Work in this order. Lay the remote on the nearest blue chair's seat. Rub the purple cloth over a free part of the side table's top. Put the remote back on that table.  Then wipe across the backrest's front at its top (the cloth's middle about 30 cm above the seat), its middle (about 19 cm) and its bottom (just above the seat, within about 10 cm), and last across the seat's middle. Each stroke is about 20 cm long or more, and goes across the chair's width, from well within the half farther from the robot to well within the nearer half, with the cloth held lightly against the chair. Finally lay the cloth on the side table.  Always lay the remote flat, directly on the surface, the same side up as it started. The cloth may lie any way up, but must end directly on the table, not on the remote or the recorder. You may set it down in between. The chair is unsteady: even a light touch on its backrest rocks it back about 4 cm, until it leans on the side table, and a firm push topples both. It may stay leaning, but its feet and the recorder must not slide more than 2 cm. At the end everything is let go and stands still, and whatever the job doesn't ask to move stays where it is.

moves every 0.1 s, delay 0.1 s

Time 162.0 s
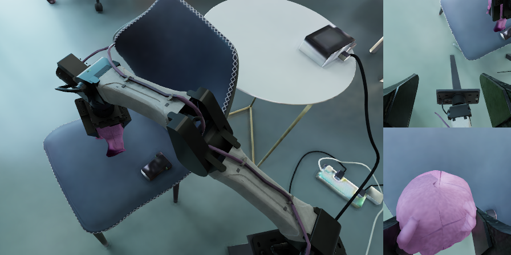C561 R448651327479595522588508548066 L402567291491589545598499520087

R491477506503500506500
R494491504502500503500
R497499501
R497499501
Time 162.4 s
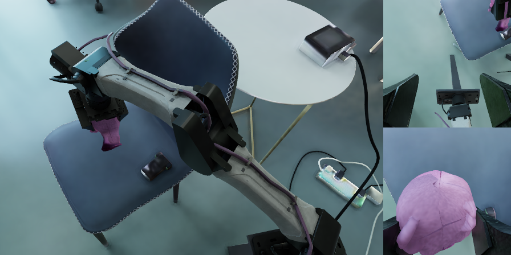C561 R446646328475594524587511548066 L402567291491589545598499520087

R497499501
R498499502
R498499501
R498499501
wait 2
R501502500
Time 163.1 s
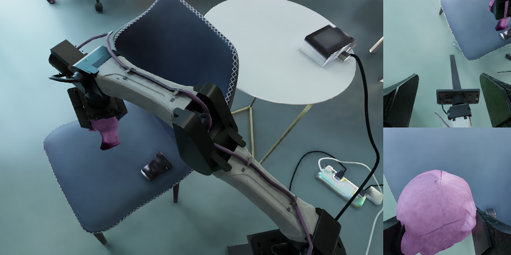C561 R445645328474593525587511548066 L402567291491589545598499520087

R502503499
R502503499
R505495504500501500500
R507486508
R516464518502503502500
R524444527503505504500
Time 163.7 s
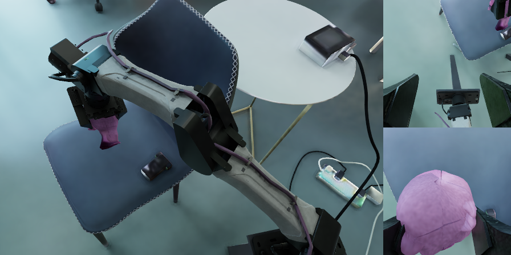C561 R445642330473593526587512547066 L402567291491589545598499520087

R536431532503507504500
R542423531504507504500
R546424525504507504500
R546426519503506504500
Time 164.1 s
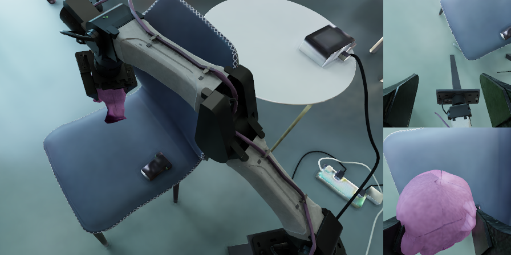C561 R455620343469588535590516540066 L402567291491589545598499520087

R549430513503506503500
R552436510502505502500
R555438507502505502500
R557438505502505502500
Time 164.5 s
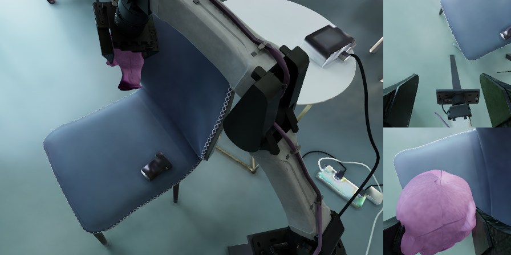C561 R469596350467584544592519533066 L402567291491589545598499520087

R559438502503505503500
R561439500504505504500
R564442496503504504500
R564447495503503505500
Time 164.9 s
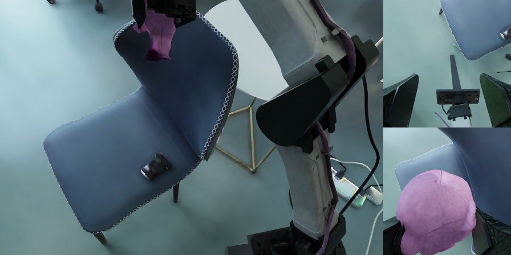C561 R489574353467578554594522526066 L402567291491589545598499520087

R566457497503501505500
R567464498503499506500
R569475503506496507500
R568482510509493508500
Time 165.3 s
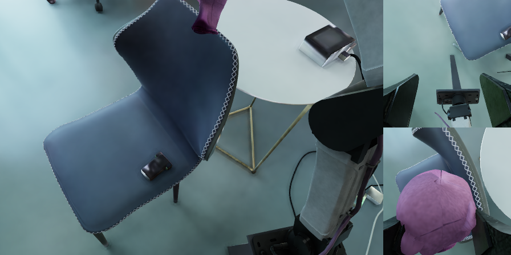C561 R514559355467573560594525521066 L402567291491589545598499520087

R563498518514490507500
R555507528520486505500
R542528533522484500500
R532538538525483496500
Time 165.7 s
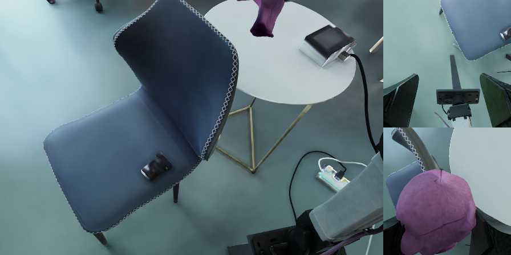C561 R540565358465567565594526523066 L402567291491589545598499520087

R519548538525483492500
R513551538525484489500
R506542535524487490500
R504533532522489491500
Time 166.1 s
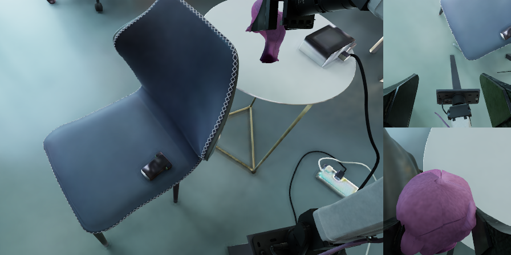C561 R547588365464564568592513536066 L402567291491589545598499520087

R499525532519492494500
R497526532516493496500
R492531533511495498500
R488540533506496499500
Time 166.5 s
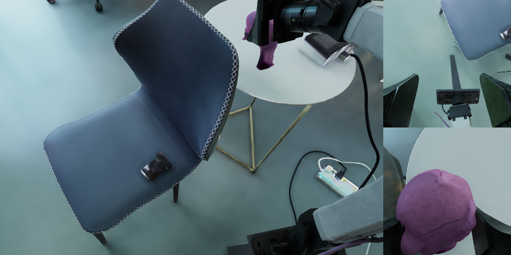C561 R547595372463555575591502542066 L402567291491589545598499520087

R486538530503497500500
R486534526503498500500
R485527525503498500500
R486524526503499500500
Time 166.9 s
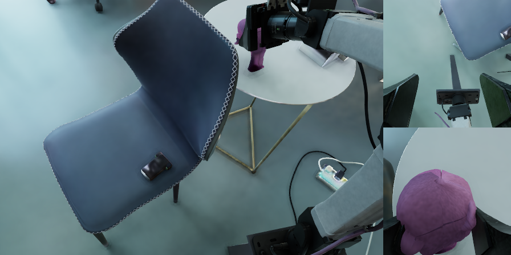C561 R544605379462555575590502544066 L402567291491589545598499520087

R487523527
R487521528
R489523524
R491523521
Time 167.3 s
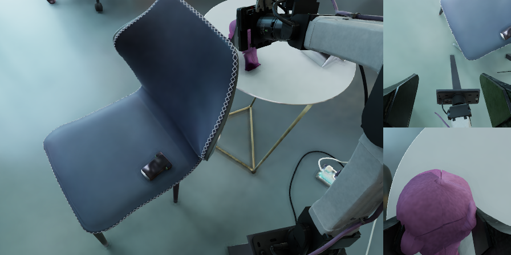C561 R541610385461553575589501546066 L402567291491589545598499520087

R493517516
R495512512
R496508509
R496507509
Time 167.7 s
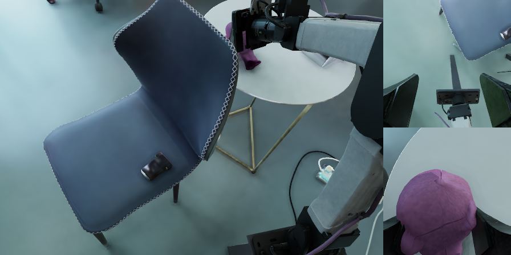C561 R540612387462554575589500545066 L402567291491589545598499520087

R496507508
R496507508
R496507506
R497505504
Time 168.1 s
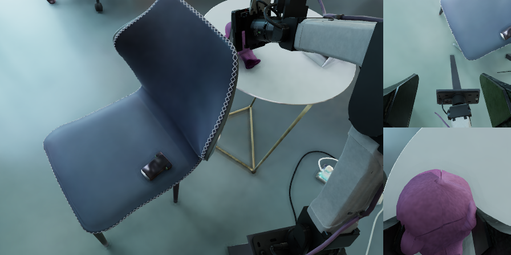C561 R539614389462553575589501545066 L402567291491589545598499520087

R498501502
hold
hold
hold
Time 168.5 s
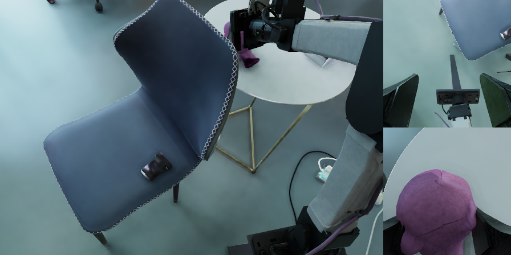C561 R539614389462553576589501545066 L402567291491589545598499520087

hold
R507502495502500502500
R514502492504500503500
R532504478508500505500
R547504464510500506500
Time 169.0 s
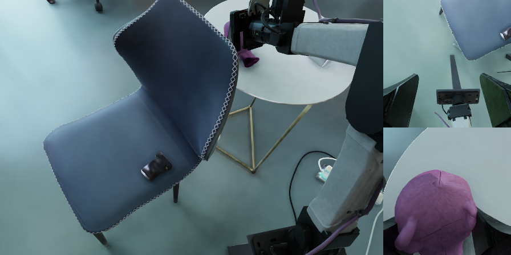C561 R540615389460548579589500545065 L402567291491589545598499520087

R562501454507500505500
R564492456507498503500
R558493455504496501500
R551494453503494500506
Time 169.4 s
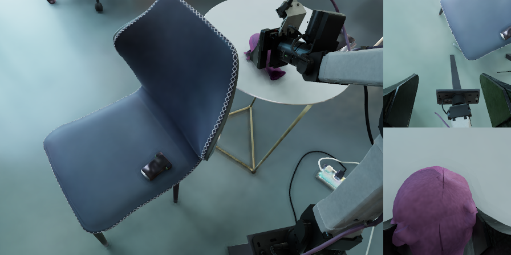C561 R563617378463542583592502539064 L402567291491589545598499520087

R540494457502493500500
R531495461501492500500
R513496470500492500500
R501498475499492500500
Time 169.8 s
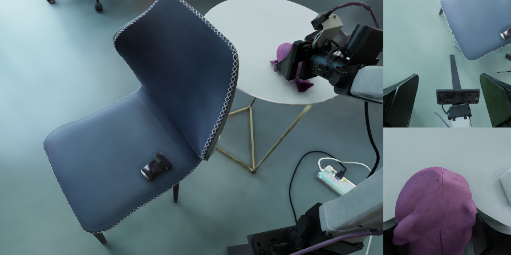C561 R578615370464540585592501539063 L402567291491589545598499520087

R478500489498493501500
R464501501498494501500
R447500514498495501500
R440500525498497501500
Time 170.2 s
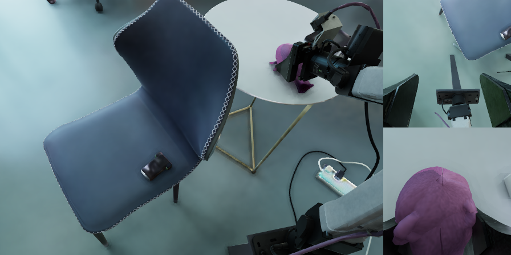C561 R569615371458540582589501545063 L402567291491589545598499520087

R443499534
R449499537500504501500
R457498535500505500500
R464498532500506500500
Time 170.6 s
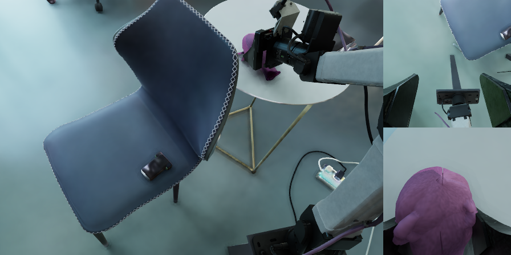C561 R547616382455541580587501549063 L402567291491589545598499520087

R477498523500505500500
R486500515499505500500
R497501507499504500500
R502501503499504500500
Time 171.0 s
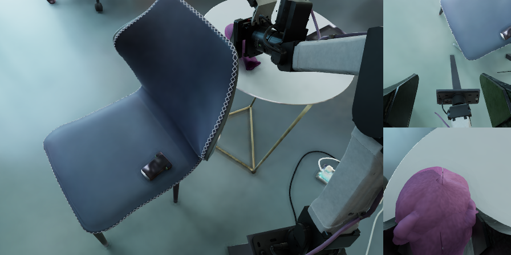C561 R539615388457540581588501547063 L402567291491589545598499520087

R503501500
R503501500
R502501499
R502501499
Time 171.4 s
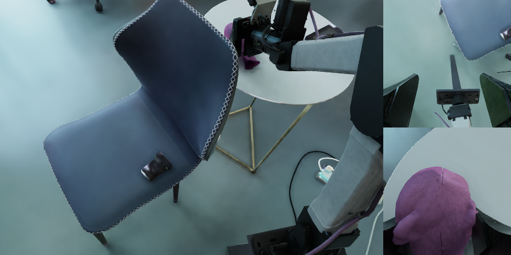C561 R539615389458540582589501545063 L402567291491589545598499520087

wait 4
R501490500
R501480501
R498456502497499501500
R495433502495498501500
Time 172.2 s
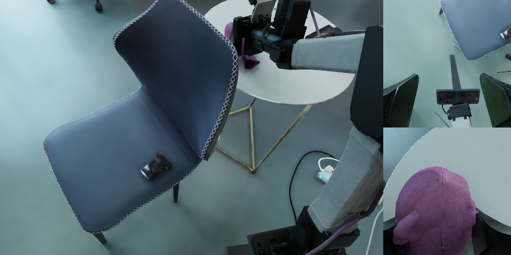C561 R539613390459542581590502545063 L402567291491589545598499520087

R492417496492497503500
R490413486489496504500
R487422469484495505500
R484434457479493506500
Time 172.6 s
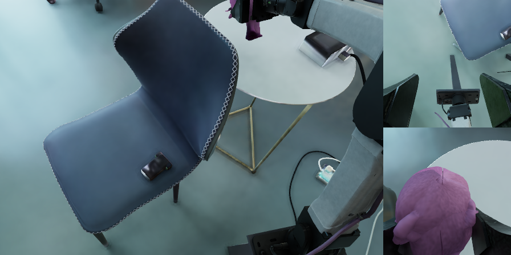C561 R538586395458542581590505544063 L402567291491589545598499520087

R482444441475492506500
R481448432474491507500
R474462420472491506500
R468474411469491506500
